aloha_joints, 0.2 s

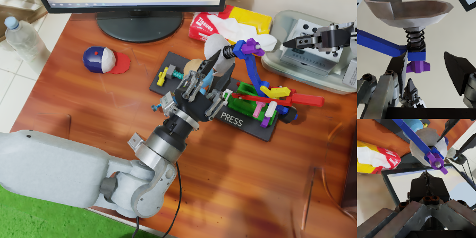R joints 73 70 -133 72 -49 30 54, 593 -79 317, 8 68 -73, -64 60 48, 0. L joints -4 -51 78 -110 151 -16 72, 557 18 259, 94 -29 18, 9 70 71, 43. Camera 240 4 842, 29 10 -95, 32 -95 0
[-0.067, -0.894, 1.365, -1.924, 2.627, -0.283, 1.256, 0.47, 1.267, 1.223, -2.329, 1.260, -0.855, 0.531, 0.943, 0.00]

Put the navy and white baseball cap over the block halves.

[-0.064, -0.878, 1.371, -1.957, 2.629, -0.296, 1.266, 0.48, 1.267, 1.223, -2.329, 1.260, -0.855, 0.531, 0.943, 0.00]
